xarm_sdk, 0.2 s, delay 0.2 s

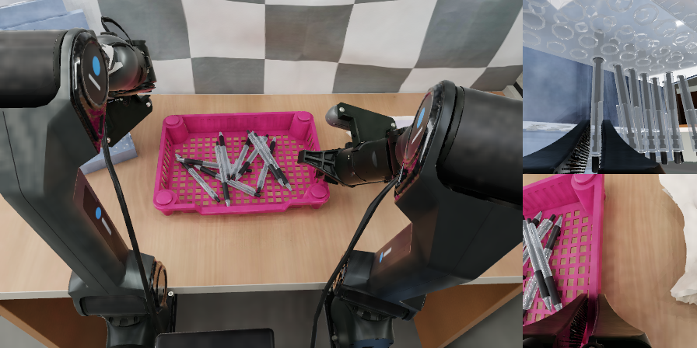R 239 -132 44, 50 34 -80, 4 -93 -37, 7. L 343 308 129, 43 69 -58, -85 52 -1, 9. Camera -192 1 581, 62 -3 -78, -2 -100 2
right.set_servo_cartesian([239.4, -131.7, 43.6, -155.1, -28.4, -10.2])
right.set_gripper_position(60)
left.set_servo_cartesian([342.6, 308.1, 129.0, -179.0, 54.8, -120.8])
left.set_gripper_position(80)

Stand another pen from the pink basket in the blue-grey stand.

right.set_servo_cartesian([236.6, -131.0, 40.7, -154.9, -27.3, -10.1])
right.set_gripper_position(9)
left.set_servo_cartesian([341.0, 309.1, 127.3, -178.9, 54.8, -120.7])
left.set_gripper_position(208)
